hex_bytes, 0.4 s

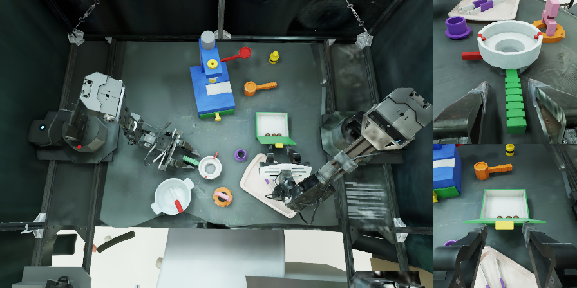R 212 859 232, 1 58 81, 100 0 -2, 45. L -70 966 211, 90 25 -35, -36 0 -93, 40. Camera 983, 1 96 27, 100 -1 0

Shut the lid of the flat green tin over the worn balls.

8057FE80A7F27FF808BA18008008008008008005F4
